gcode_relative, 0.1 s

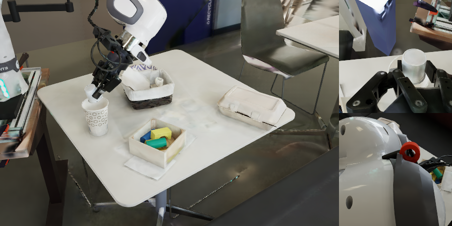R 345 -264 156, -67 -23 -71, -33 94 0, 45. Camera 428 -1177 684, 15 81 -57, 99 -17 1

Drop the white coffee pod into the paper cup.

G91 G1 X-0.1 Y0.0 Z-1.1 A0.2 B0.1 C0.2 S70.1
